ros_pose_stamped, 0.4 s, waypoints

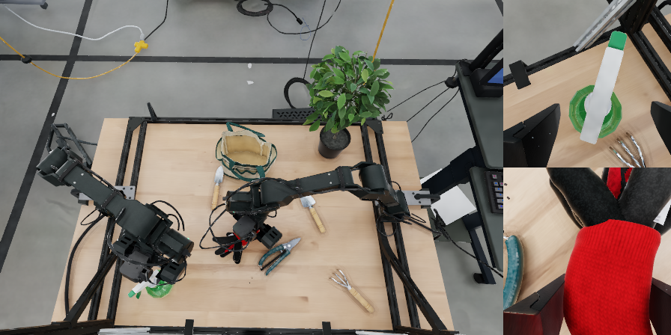R -82 18 63, -29 26 -92, 67 74 0, 49. L -222 284 173, -51 25 -82, 41 91 2, 66. Camera -291 4 1015, 42 1 -91, 1 -100 0
right_pose: {position: {x: -0.0823, y: 0.0182, z: 0.0627}, orientation: {x: -0.352, y: -0.915, z: -0.069, w: 0.184}}
right_gripper: {position: 0.0488}
left_pose: {position: {x: -0.2224, y: 0.2836, z: 0.1727}, orientation: {x: -0.199, y: -0.933, z: -0.073, w: 0.289}}
left_gripper: {position: 0.0655}

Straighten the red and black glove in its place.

right_pose: {position: {x: -0.0843, y: 0.0162, z: 0.0527}, orientation: {x: -0.250, y: -0.948, z: -0.048, w: 0.191}}
right_gripper: {position: 0.0073}
left_pose: {position: {x: -0.2305, y: 0.2875, z: 0.1607}, orientation: {x: -0.192, y: -0.936, z: -0.074, w: 0.287}}
left_gripper: {position: 0.0659}
